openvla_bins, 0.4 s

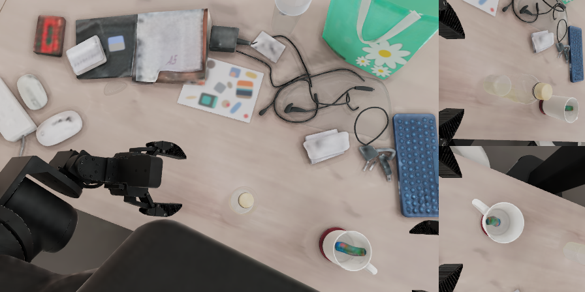R 383 230 715, -35 15 92, 5 -98 18, 105. L -80 75 751, 64 17 75, -7 98 -16, 92. Camera 940, 0 -17 -99

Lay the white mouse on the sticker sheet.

132 128 125 128 128 128 255 87 115 145 127 121 115 222
